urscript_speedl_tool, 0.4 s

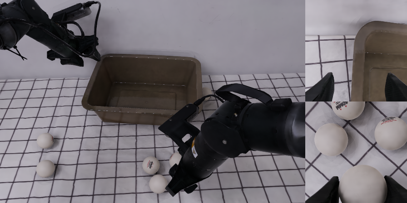R 58 476 244, -16 97 17, 71 0 71, 39. L -185 420 565, 36 82 44, 93 -37 -7, 48. Camera 549, -2 73 69, 100 2 0

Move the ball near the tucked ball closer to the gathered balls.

speedl(in_tool([0.002, 0.001, 0.001, 0.00, 0.00, 0.00]), a=5) # right
rq_move(161) # right
speedl(in_tool([0.000, 0.000, 0.000, 0.00, 0.00, 0.00]), a=5) # left
rq_move(130) # left
